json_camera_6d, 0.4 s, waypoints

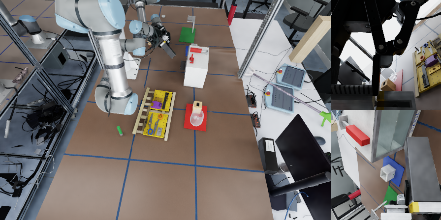R -8 -538 1240, 55 -17 82, -70 45 56, 42. L 4 -485 1292, 29 89 -36, -71 45 53, 43. Camera 1014, 1 -57 -82
{"right": {"position": [-0.008, -0.538, 1.240], "rotation": [0.467, 0.875, -0.131, -0.695, 0.454, 0.557], "gripper": 0.042}, "left": {"position": [0.004, -0.485, 1.292], "rotation": [-0.636, -0.101, -0.765, -0.715, 0.450, 0.535], "gripper": 0.043}}

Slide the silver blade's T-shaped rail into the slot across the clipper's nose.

{"right": {"position": [-0.016, -0.534, 1.245], "rotation": [0.467, 0.874, -0.132, -0.694, 0.455, 0.558], "gripper": 0.002}, "left": {"position": [0.004, -0.484, 1.292], "rotation": [-0.636, -0.101, -0.765, -0.715, 0.449, 0.536], "gripper": 0.003}}
